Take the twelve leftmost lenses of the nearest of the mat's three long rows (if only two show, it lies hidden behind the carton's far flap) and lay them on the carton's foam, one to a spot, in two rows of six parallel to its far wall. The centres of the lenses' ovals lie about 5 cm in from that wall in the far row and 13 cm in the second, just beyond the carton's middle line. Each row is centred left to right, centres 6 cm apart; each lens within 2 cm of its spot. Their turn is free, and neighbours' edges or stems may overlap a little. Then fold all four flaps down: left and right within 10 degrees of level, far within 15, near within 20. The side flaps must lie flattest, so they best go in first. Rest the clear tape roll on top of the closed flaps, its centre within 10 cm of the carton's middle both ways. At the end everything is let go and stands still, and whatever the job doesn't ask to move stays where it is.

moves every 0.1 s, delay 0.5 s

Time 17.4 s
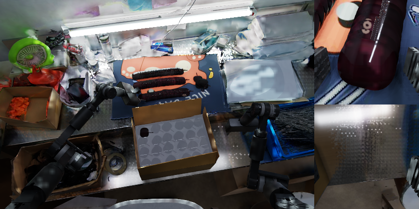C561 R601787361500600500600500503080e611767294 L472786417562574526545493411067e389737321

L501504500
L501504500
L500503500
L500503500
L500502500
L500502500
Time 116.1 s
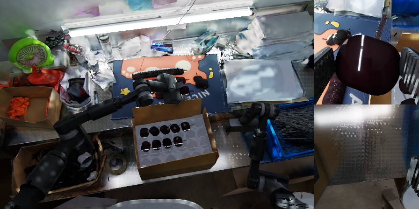C561 R601787361500600500600500503080e611767294 L530737397570565529529511405057e406709333

L517567440494499502490e521574455
L514562439493497501490e522572446
L510554441493495500504e521566440
L507545447494494500500e520556440
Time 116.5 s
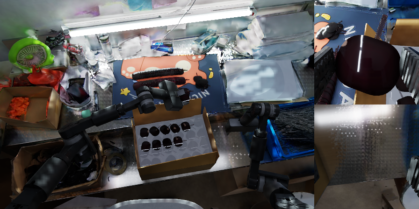C561 R601787361500600500600500503080e611767294 L533753388567569527527511404057e410722327

L503536455494494500490e518544444
L501525466495494500490e514531455
L500514479496496500504e508518472
L501505490e503507488
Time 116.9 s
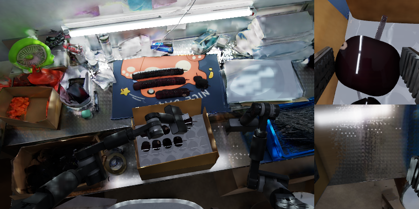C561 R601787361500600500600500503080e611767294 L538777366564573525531506405057e419748309

L501501497499500499490
hold
L500500500500500500504
hold
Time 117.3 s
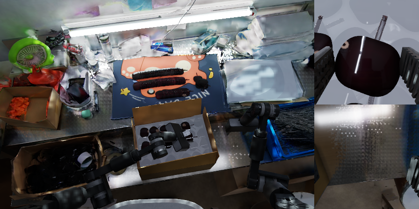C561 R601787361500600500600500503080e611767294 L538788353561575526538501408057e424762292

L500500500500500500515
L500500500500500500515
L500501500500500500507
hold
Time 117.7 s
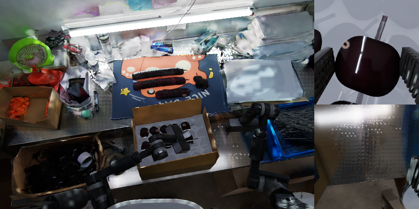C561 R601787361500600500600500503080e611767294 L539788352562575525538500408057e425763290

hold
hold
hold
hold
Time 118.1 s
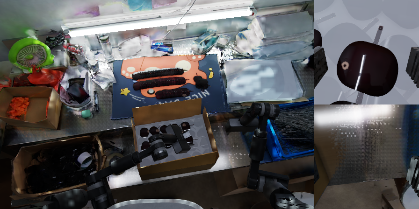C561 R601787361500600500600500503080e611767294 L539788352562575525538500408072e425763291

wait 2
L501497503501501500500e498498504
L502492510502503498500e492492516
L501484520504506496500e483484530
L497476532505508495500e475473543
L493467542506507494500e469462552
L488457552507506494500e465452556
L483449558508504494500e464445554
L479440561508501493500e464441548
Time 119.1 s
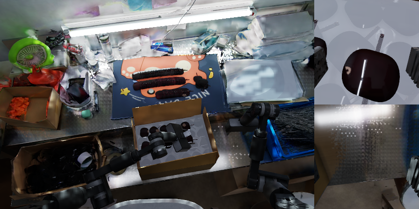C561 R601787361500600500600500503080e611767294 L540785355566571524534500406072e421759297

L476438559507500493500e465441540
L476440554506499493500e469446531
L479449543505498494500e476456521
L485468527504498497500e484473512
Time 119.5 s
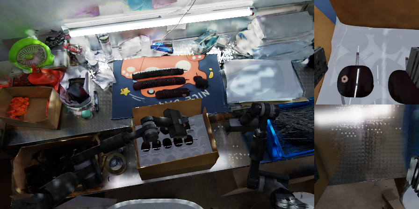C561 R601787361500600500600500503080e611767294 L537768373576562522525505403072e408743316

L493487511e493489505
L498497503
hold
hold
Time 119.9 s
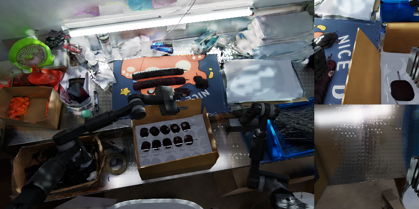C561 R601787361500600500600500503080e611767294 L528744393582551527526510404072e397724328

hold
L498504505500499500500e501501500
L491514521498496502500e504503499
L481527537496494504500e509504498
